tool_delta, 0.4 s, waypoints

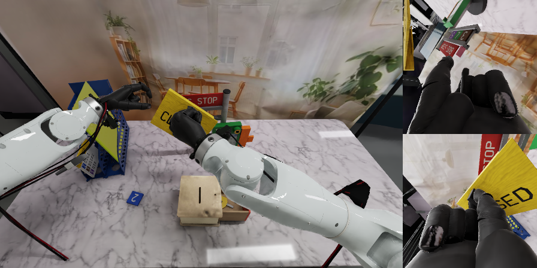R -39 336 394, -6 53 85, 82 51 -26, 9, tips 25 -127 192, 22 -149 190, -3 -121 122, 12 -123 89, 27 -118 103. L -183 365 496, 96 25 10, -10 -2 99, 36, tips -17 113 219, -22 157 201, -22 118 121, -8 119 114, 8 117 107. Camera 704, 0 73 68, 100 0 0

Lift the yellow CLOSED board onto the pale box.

R481546507475481542491t500500500i500500500 L500500500500500500499t500500500i500500500m500500500
